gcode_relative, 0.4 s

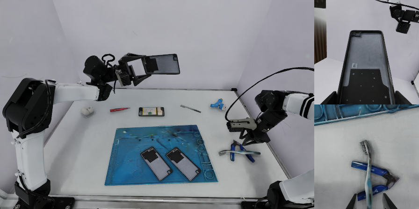R 241 -366 108, 4 28 -96, 100 -6 2, 32. L 384 55 376, -2 -96 27, -16 -26 -95, 73. Camera -168 5 656, 76 1 -65, 2 -100 1

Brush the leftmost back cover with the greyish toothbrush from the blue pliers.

T1 G91 G1 X3.3 Y-7.5 Z-13.6 A0.1 B0.3 C1.0 S31.5
T2 G91 G1 X-11.9 Y3.5 Z16.6 A-2.9 B-3.7 C-1.2 S62.5
